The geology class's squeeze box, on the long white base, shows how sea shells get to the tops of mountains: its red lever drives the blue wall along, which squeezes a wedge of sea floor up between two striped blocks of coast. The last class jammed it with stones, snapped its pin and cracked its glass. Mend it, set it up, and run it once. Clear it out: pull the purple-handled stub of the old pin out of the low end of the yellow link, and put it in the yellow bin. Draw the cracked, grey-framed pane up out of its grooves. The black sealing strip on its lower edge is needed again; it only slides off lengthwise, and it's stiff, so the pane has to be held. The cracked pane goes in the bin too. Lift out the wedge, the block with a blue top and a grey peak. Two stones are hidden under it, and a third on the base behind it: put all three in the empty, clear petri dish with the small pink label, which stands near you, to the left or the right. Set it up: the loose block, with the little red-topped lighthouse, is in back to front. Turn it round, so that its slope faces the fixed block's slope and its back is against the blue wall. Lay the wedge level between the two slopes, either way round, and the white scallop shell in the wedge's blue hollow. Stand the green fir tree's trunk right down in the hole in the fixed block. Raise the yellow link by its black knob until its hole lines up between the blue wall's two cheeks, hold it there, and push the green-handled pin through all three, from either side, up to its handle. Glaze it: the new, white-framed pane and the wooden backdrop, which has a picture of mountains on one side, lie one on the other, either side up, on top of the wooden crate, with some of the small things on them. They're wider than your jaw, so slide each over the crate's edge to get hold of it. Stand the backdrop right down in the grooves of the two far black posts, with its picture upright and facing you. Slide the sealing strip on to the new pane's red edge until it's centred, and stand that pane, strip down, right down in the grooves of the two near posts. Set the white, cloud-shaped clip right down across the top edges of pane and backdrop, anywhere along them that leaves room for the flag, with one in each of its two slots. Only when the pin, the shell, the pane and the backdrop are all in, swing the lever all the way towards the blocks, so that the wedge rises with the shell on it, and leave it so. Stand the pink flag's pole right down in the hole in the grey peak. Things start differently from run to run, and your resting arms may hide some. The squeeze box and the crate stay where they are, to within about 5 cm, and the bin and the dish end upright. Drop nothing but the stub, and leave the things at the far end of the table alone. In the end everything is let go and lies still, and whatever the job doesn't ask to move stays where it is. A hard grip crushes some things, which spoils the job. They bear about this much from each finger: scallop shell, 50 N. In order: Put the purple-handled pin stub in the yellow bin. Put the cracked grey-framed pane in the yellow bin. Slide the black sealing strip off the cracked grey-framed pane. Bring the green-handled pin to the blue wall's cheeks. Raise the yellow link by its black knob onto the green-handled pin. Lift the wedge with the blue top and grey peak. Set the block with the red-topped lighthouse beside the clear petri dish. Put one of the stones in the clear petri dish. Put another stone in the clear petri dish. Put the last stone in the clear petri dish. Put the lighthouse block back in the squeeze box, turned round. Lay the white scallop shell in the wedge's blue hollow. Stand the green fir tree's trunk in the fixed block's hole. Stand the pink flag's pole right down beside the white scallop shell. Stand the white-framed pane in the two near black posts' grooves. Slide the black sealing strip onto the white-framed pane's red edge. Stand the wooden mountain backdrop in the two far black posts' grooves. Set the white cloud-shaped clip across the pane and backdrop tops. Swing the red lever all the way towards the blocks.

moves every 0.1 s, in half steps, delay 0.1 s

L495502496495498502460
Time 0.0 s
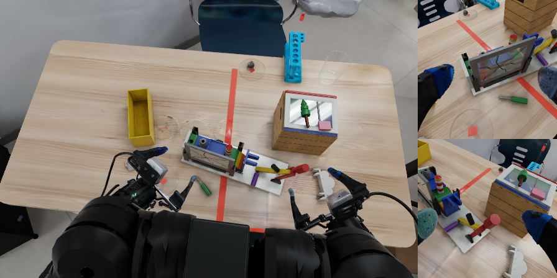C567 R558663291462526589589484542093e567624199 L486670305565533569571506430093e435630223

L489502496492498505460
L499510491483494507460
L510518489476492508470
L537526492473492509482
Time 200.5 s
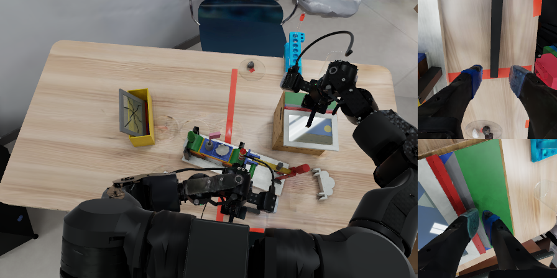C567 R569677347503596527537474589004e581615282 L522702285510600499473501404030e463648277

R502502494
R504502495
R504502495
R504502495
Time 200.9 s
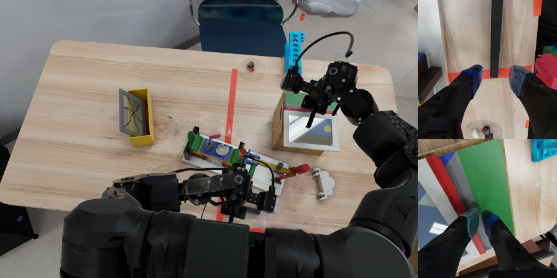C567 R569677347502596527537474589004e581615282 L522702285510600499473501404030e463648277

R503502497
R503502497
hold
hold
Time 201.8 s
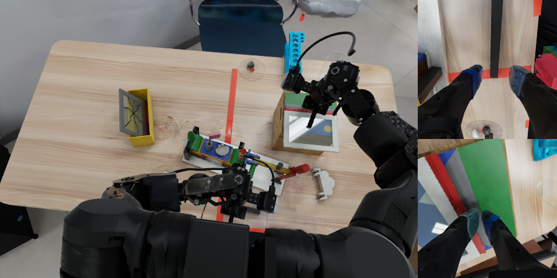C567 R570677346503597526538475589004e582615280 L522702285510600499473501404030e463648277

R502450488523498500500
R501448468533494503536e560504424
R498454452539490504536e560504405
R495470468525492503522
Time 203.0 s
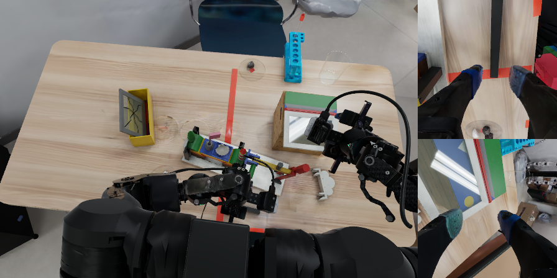C567 R574660323497570571531433568039e601604243 L522702285510600499473501404030e463648277

R512508436533490502500
R510526448535488504500
R517550459531490503500
R519554471527492501500
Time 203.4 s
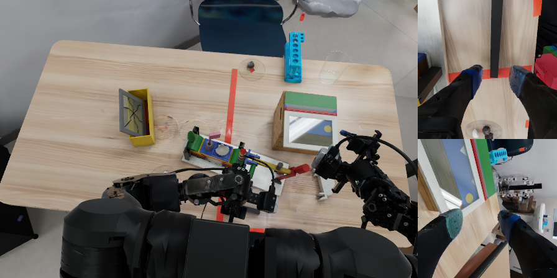C567 R577661313491549587528417549039e601597236 L522702285510600499473501404030e463648277

R509544480518492502500
R505534485516492502500
R506526489518492502500
R502526488514494503500e492546480
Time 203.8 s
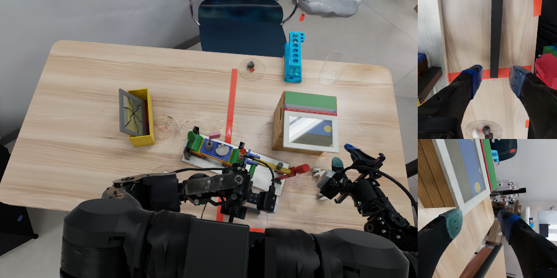C567 R581669309487536592526411538039e601603238 L522702285510600499473501404030e463648277

R505518491515498501500e489548466
R505506498518498502500e486546463
R510506495515500501500
R508506496511500500500
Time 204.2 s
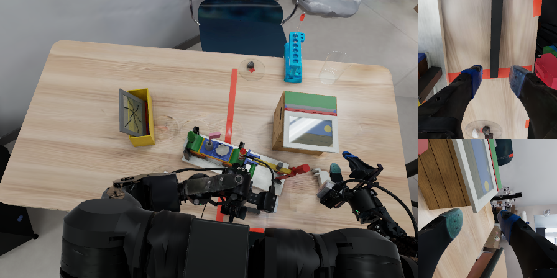C567 R582674307484530594527410534039e599610235 L522702285510600499473501404030e463648277

R501500503513496500500
R502500505513496500500
R501500504511496500500
R498494506510498502500
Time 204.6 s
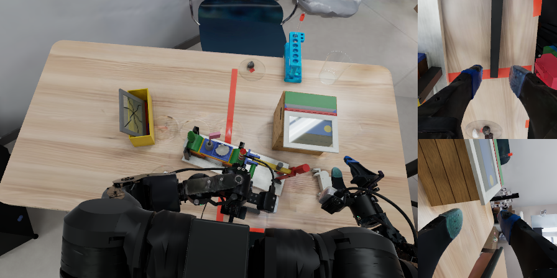C567 R583676305483526595526408530039e598615232 L522702285510600499473501404030e463648277

R497490508508498501500e495510492
R497488509506498500500
R497488509
R495490509
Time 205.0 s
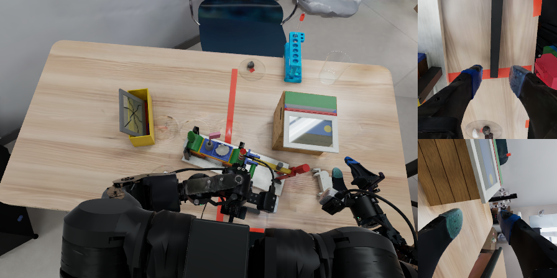C567 R584677305483525595527408529039e597616230 L522702285510600499473501404030e463648277

R493490508
R495492507
R498492506
R499494504
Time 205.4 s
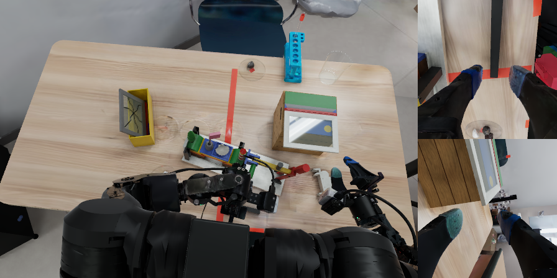C567 R583676305482524595527408528039e597616230 L522702285510600499473501404030e463648277

hold
hold
R498500512
R497502520503502499500
R497506533 L503502499
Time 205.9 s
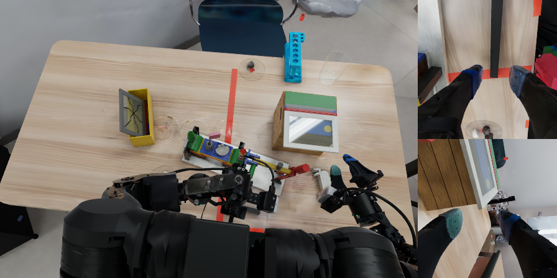C567 R582675307481522596526407527039e596618231 L522702285510600499473501404030e463648277

R495510543502504501500 L503506499
R496508541e474546495 L503514499
R497512533e473544492 L501522498
R506502519502504501481 L499526497
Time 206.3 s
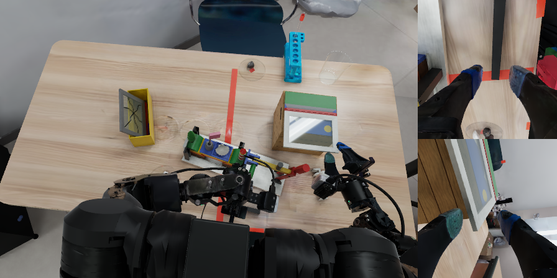C567 R580676316482520596526407524039e593624231 L522704285510600499474502403030e463648277

R505494508500502500481 L499528497
R503486503500502500489 L499528497e508508484
R500484500 L499528496e509510480
R501490496 L500518494
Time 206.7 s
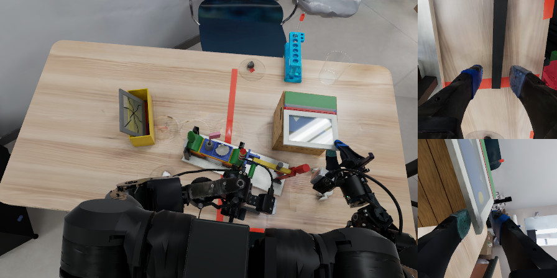C567 R580675318483519597527407524021e592626230 L522709285509600500473502404030e464649275

R503490497e497498484 L501514498
R503486497e495498483 L502514501
R503486499 L500514500
R499490497 L499510497
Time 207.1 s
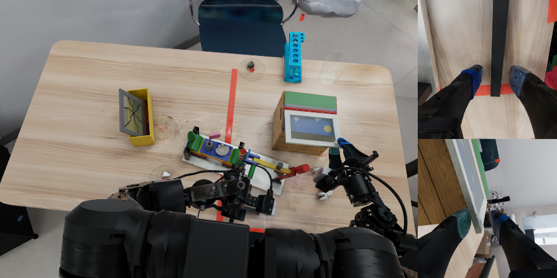C567 R581672318483519597527406523021e592625229 L522712285510600499474502403030e465649274

R501490498 L499508496
R501488498 L501508498
R503492499e496500488 L501506498e504504489
R503494499e494504487 Le504504489
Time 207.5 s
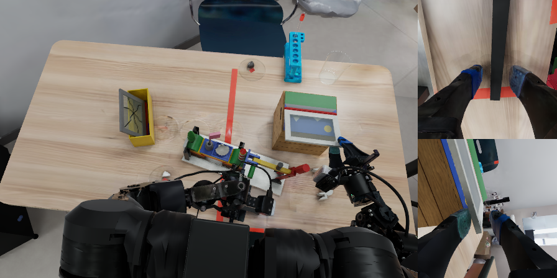C567 R580669317483519597527406523021e593623228 L522714285510600499474502404030e466649274

R503496499500500500480 L501500496497498501470
R499502497500500500480 L500500500499500502470
R499502497499500502492 L499500502500500500485
R499502497497500501495 L497500501500500500489
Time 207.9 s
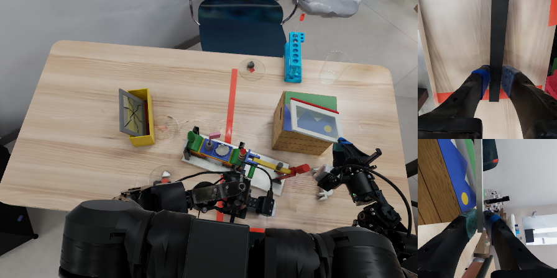C567 R581669318484520597527406523006e592623227 L523714285509600499474501404012e466650273

R501502498498500499495 L497500501500500500489
R500498500500500500495 L500500500500500500489
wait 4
R501490496 L499488504
R499482491 L498474506
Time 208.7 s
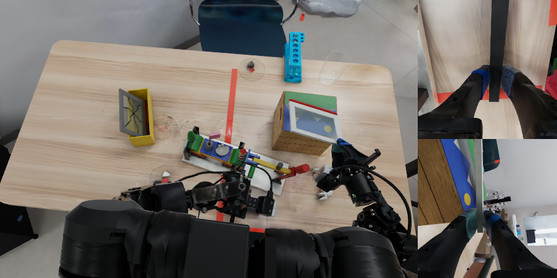C567 R580669317483520596527407525006e593622227 L523714285509600499474501404012e466650273

R497466484502496501495 L502456505500498494490
R496458477502494501495 L502448505500498489490
R502458490504484501495e510466491 L507450505497496480490
R504462501504474501495e505482498 L514454503496494471490
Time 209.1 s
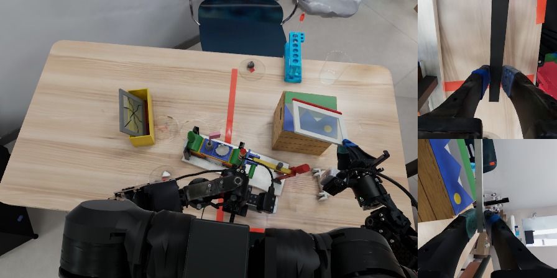C567 R580662314479520596526407525006e596616226 L523705285515599497475501403012e462649273

R520460520508472503495 L512458507495492466490e452486510
R522462533508468501495 L513462505492492463490e452484510
R524460540508468501495 L509464512495492466490
R519468535505464504495 L510462512495492466490
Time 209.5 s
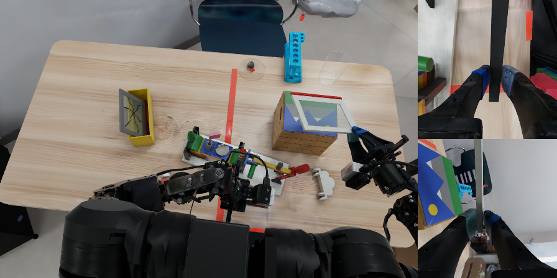C567 R583652319458512590523406524006e596616229 L526697286539592493480501402012e454647273

R516470531505464504495 L512460509494492464490
R514468533507468505495 L511462506492492463490
R488460521507466505495 L509464505494492464490e460480498
R466454511504466506495 L509464505497494467490e463480502
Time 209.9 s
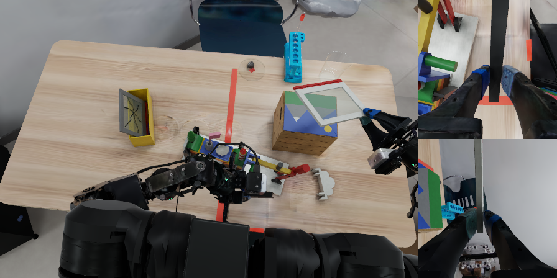C567 R585644325435507576517404523006e596621240 L529688288562578493487502401012e446645272

R448456498504466506495 L504466501503496474490
R442462490503470503495 L508462503509496476490
R440468484501472503495 L505468498508496479490
R430458481503468503495 L506460494515496478490
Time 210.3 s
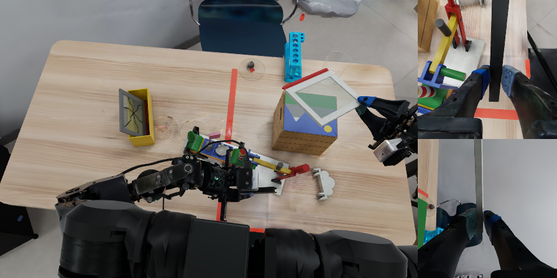C567 R577634325421501561515404522006e596621245 L530681289577564496490506401012e440642270

R422450480503464503495 L506448494522496474490
R415444478505460504495 L505438491523500472490
R413444477505458504495 L502434494525500473490
R412444479505458504495 L497426501527502473490
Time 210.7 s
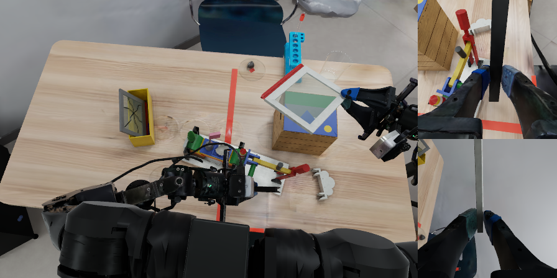C567 R562622321409498541511403520006e596621248 L531670288587549506494524403012e435640266

R414444479505460504495 L494420504525506473490
R418446479505462504495 L491416512527506473490
R423448478505462504495 L491414514530506475490
R442464483501472503495 L490416511530508477490
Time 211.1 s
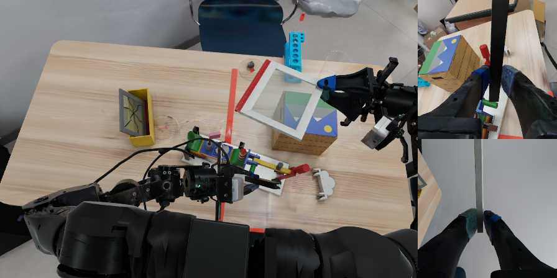C567 R547610318401494516509402517006e594621256 L530654289595530510497542409012e430635265

R461478490499480502495e497486525 L488422510527508478490
R479496494498488499495e503484514 L490450509518504485490
R490504498496494499495 L488454504517510487490
R496508501 L480442501524518485490
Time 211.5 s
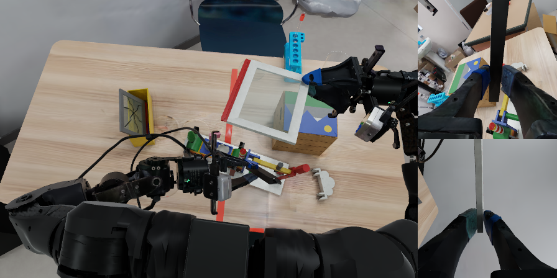C567 R540604316400492504508401515006e593620261 L528641290599515508499555417012e426630266

R498506499 L475436506529520485490
R498506499 L473440505529520485490
R496506499 L471442502529520485490
R498504499e508488496 L470444502528520487490
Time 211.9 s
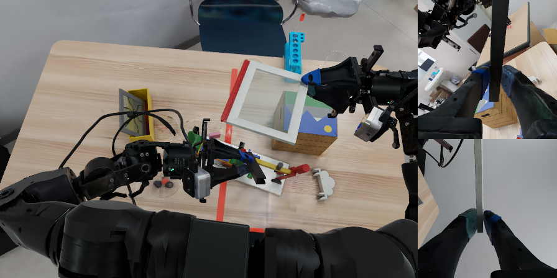C567 R540605316400493503508402516006e593620262 L523628289600501495495570429012e423624267

Re508486496 L468440495528518489490
R501504503 L465440490529516489490
L478462490522510493490
L478460485522512493490
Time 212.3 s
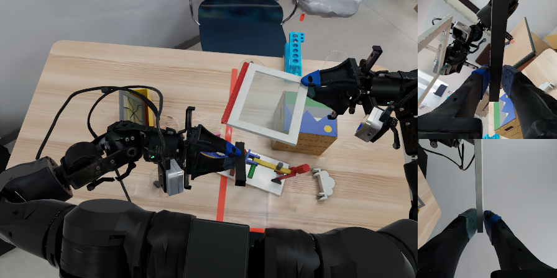C567 R540605316400493502508402517006e594618261 L516618288598496482493582443012e420618267

L468448478526516492490
L473460486521510495490
L474462484521510495490
Re508488496 L470454478524514492490
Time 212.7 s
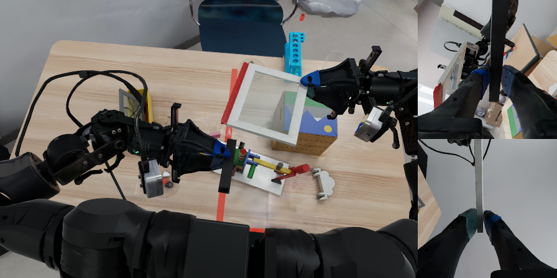C567 R540605316400493502508402517006e594618262 L511610285596495473493590457012e417612266

Re508486496 L476460485522512493490e495482492
L489482494511504498490
L498496499
hold
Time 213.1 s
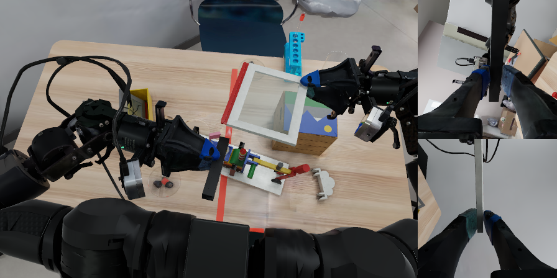C567 R540605316400493502508402517006e594617261 L507604282594495466494595468012e416609265

hold
hold
hold
hold
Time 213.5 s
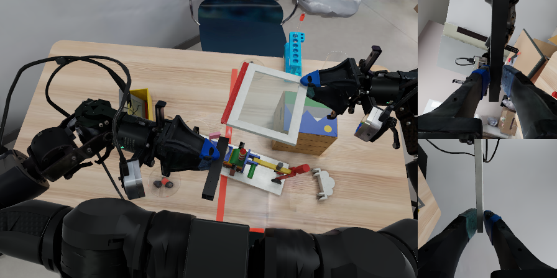C567 R540605316400493502508402517006e595617261 L507604282594495466494595468012e416609265

hold
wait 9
R500504500 L497498503502502501490
R501508503 L494496504504504499490
R502514507 L491494512510506497490
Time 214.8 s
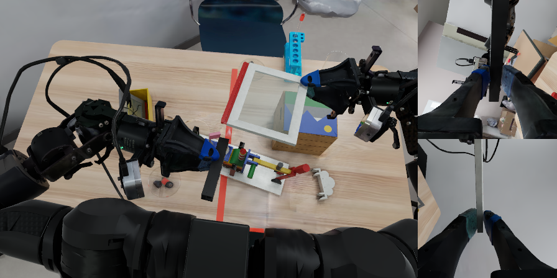C567 R540605316400492502508402517006e595617261 L506604282594495465493595468012e416609265

R500518506 L491492514512506496490
R497516503 L495492513510504497490
R497514501 L493494512510504497490
R497516503 L491492512512506496490
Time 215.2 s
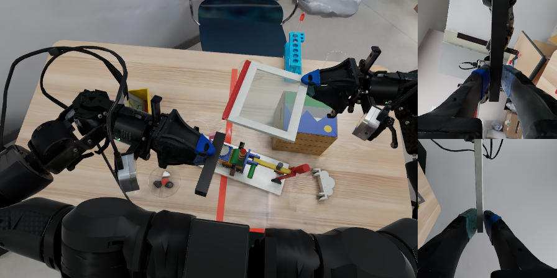C567 R541607318400493504508402516006e594617262 L505603284592496461493597475012e417611267

R497516503 L493494512510504495490
R496514501e502494501 L496494511508504496490
R498512499e503492499 L495496509507504498490
R498506499 L497496508
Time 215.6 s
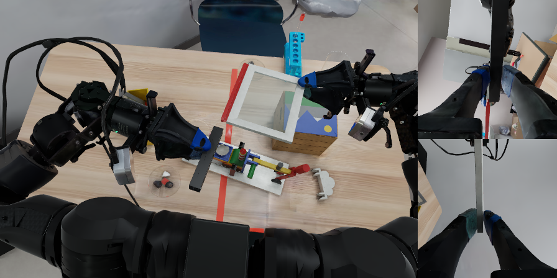C567 R540610318400492503508402517006e594617263 L503602285591497458495598481012e418613269

L501496504
hold
hold
hold
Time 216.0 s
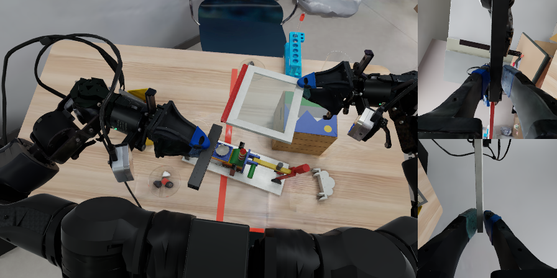C567 R540611318400493503508402517006e594617263 L503602286590497457495598482012e419614270

L501500503
L502500505
L503500510
L504502512499498502490
L504502512
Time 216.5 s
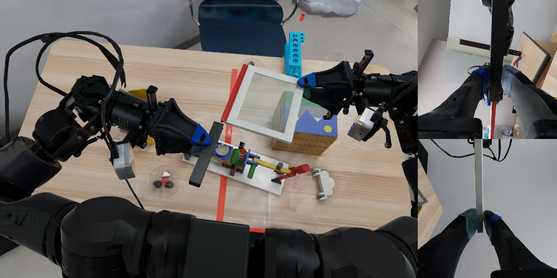C567 R540611318400493503508402517006e594617263 L504602287591497458495598483012e420615271

L504502512
L506502513
L505502515
L505502515
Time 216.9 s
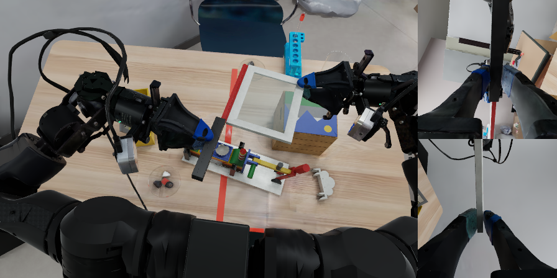C567 R540611318400493503508402517006e594617263 L505602289591498458494598482012e421616273

L505504515
L503502510
L502502507
L503502510
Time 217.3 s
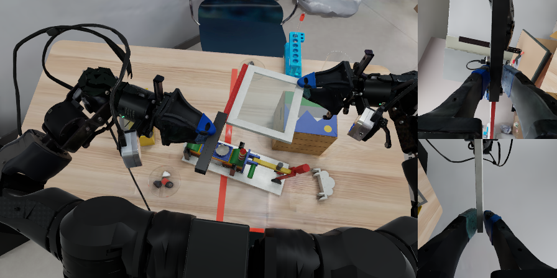C567 R540611319400493503508402517006e594617263 L505603292591498458494598482012e422618275

L505502510
L504502508
L501500504
hold
